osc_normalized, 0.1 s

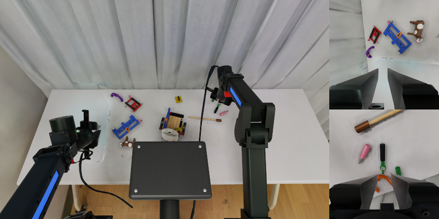R 560 -258 59, 25 -12 -96, 49 87 2, 25. L 326 263 204, 66 -17 -73, -73 5 -68, 15. Camera 21 13 852, 52 1 -85, 2 -100 0

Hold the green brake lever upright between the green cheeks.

[0.001, -0.001, 0.003, -0.004, -0.002, -0.002, 0.37, -0.003, 0.025, 0.009, 0.026, -0.046, 0.018, 0.63]
